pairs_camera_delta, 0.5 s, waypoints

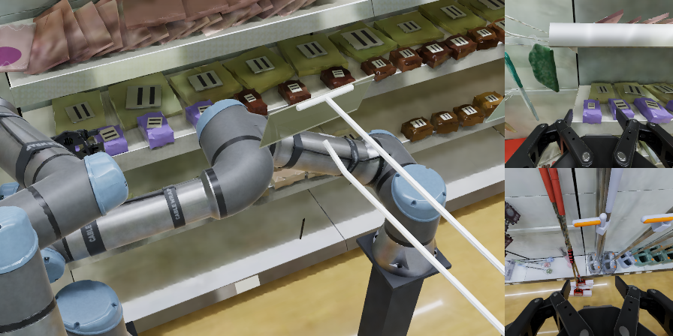R -202 356 718, 19 94 27, -92 27 -28, 87. L -424 -44 1441, -38 -36 85, 91 -29 29, 88. Camera 1080, 0 -73 -69

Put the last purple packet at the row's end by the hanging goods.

R: grip=+1 | L: position x=+3 y=+1 z=-9 rotation rx=-0.4 ry=+0.0 rz=+0.0
